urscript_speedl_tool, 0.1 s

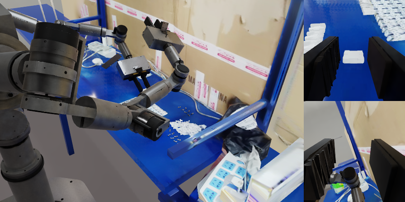R 2 331 1093, -35 -30 89, 82 36 44, 38. L -34 628 1066, 43 50 -75, -86 0 -50, 30. Camera 647, 0 55 84, 100 0 0

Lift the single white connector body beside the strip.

speedl(in_tool([0.000, 0.000, 0.000, 0.00, 0.00, 0.00]), a=5) # right
rq_move(119) # right
speedl(in_tool([0.001, 0.007, 0.002, 0.00, 0.02, 0.03]), a=5) # left
rq_move(127) # left
